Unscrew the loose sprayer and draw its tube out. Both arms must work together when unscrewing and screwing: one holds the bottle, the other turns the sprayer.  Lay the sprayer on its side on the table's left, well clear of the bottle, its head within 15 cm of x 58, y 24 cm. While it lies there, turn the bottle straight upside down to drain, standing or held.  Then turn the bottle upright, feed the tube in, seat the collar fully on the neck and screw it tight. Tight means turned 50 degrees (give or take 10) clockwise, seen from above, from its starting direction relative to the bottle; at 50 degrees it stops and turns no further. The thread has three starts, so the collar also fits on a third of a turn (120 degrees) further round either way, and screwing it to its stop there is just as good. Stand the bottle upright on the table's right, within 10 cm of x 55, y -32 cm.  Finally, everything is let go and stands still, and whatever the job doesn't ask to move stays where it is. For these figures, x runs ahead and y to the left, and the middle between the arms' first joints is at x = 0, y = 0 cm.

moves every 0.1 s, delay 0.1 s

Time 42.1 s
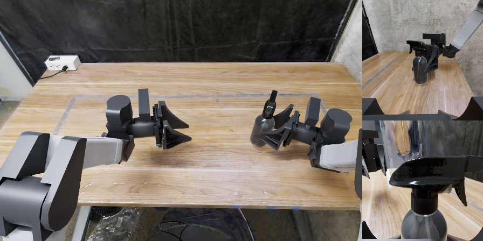C547 R560638372411501546546500589056 L505627357599504515515501401045

R536496518501513500490 L499500495
R530502515501511500490 L500501496
R526505514501510500490 L500503498
R525507514501510500490 L501503499
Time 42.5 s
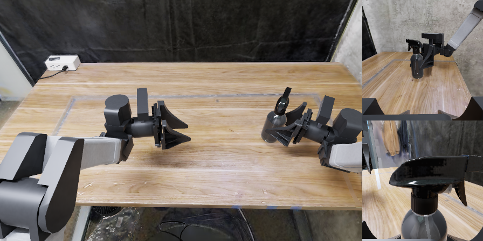C547 R569638375415501553553499585056 L504626356599504514514501401045

R524506513501509500490 L501502500
R524502512502509500490
R524498512503509499490
R523497511504509499490
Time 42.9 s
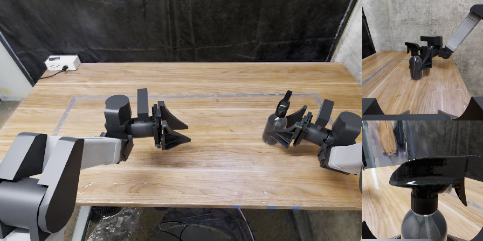C547 R572643377417502556556502583056 L504626356599504513514500401045

R522497511504508499490
R520497511504507499490
R517498510504507499490
R516499508503506500490
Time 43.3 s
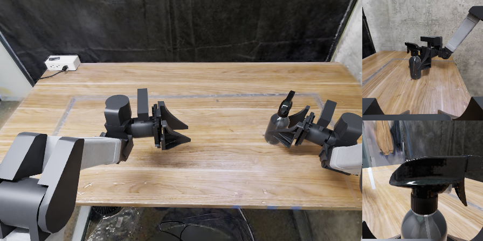C547 R574643378418502558558501582056 L504626356599504513514500401045

R514499507502506500490
R514499506502506500490
R514499506501506500490
R514499506501506500490
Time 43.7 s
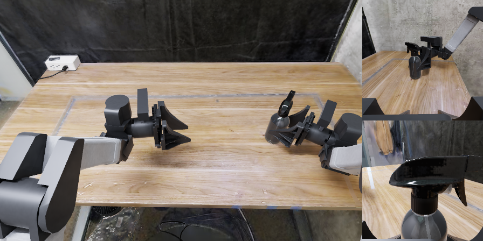C547 R574643378419501558558499581056 L504626356599504513514500401045

R514499506501506500490
R513499505501506500490
R510499504501504500490
R505499502
hold
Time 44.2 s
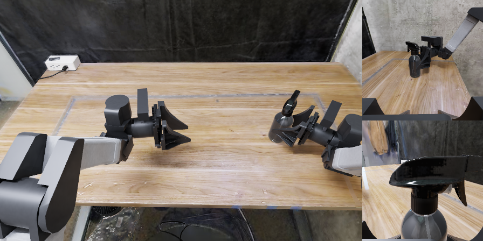C547 R578643380422501562562498578056 L504626356599504513514500401045

R498500500
R498500500
R498500500
R498500500
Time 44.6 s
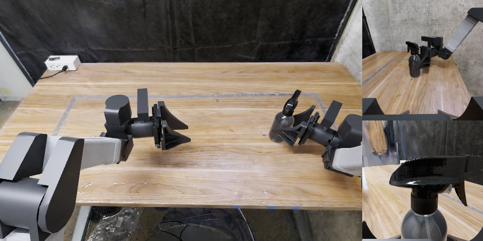C547 R578643380422501563563498578056 L504626356599504513514500401045

hold
R499500500500500500519
R499500500500500500519
R499500500500500500518
hold
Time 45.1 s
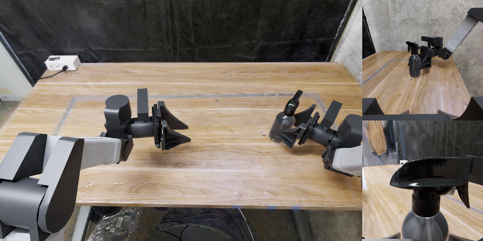C547 R578644380422501563563498578074 L504626356599504513514500401045

hold
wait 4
R511496490500502500500
R521493480500503500500
R518493480
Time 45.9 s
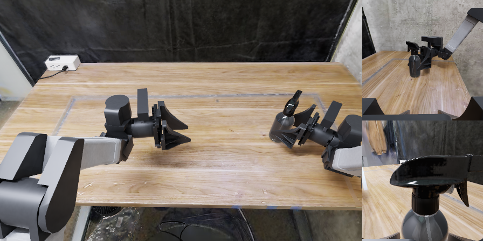C547 R579644379422501563563499578074 L504626356599504513514500401045

R522485479501503500500
R519475481504502498500
R516472480505501498500
R508474486505499497500
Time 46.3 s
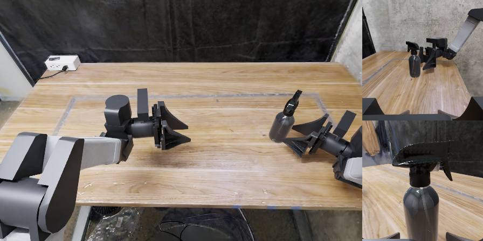C547 R587646373427502568568503573074 L504626356599504513514500401045

R507478487504499498500
R506482487503499498500
R506484486
R506483487
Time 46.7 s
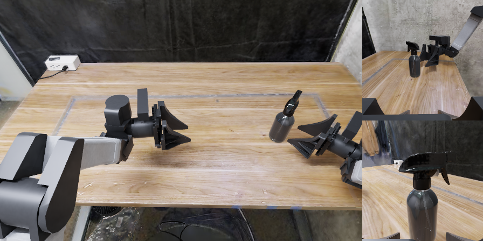C547 R590644370427501569569501573074 L504626356599504513514500401045

R506482489503499498500
R504482489503499498500
R504483490503499498500
R504483489503499498500
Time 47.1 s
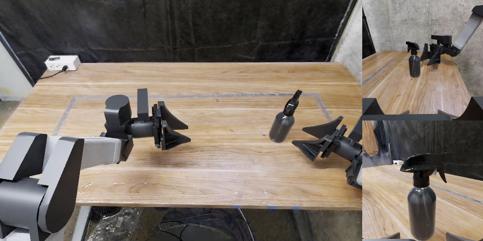C547 R593643368428501570570502572074 L504626356599504513514500401045

R503484492503499498500
R500484493503499498500
R499484495503499498500
R498484495503498498500
